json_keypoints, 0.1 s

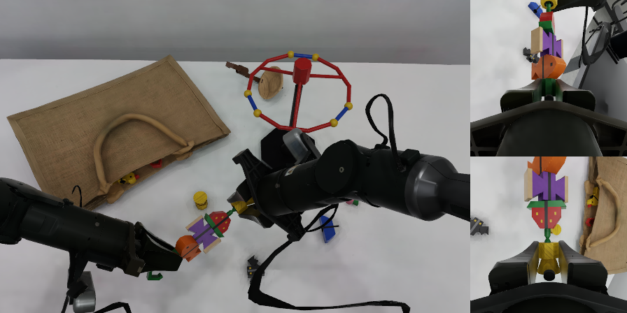R 264 10 161, 21 56 -80, 60 58 56, 21. L 182 115 143, -6 -79 -61, -64 -44 63, 17. Camera 4 1 698, 54 4 -84, 3 -100 -2
{"right": {"points": [239.2, -56.8, 257.0, 252.1, -1.8, 149.1, 276.8, 22.1, 172.2]}, "left": {"points": [188.6, 209.7, 216.2, 170.0, 106.6, 154.8, 193.9, 123.2, 131.2]}}

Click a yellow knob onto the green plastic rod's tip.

{"right": {"points": [232.1, -53.2, 253.6, 250.3, 9.0, 152.1, 262.5, 20.3, 163.2]}, "left": {"points": [188.6, 209.7, 216.1, 175.2, 110.3, 149.4, 188.3, 119.4, 136.4]}}
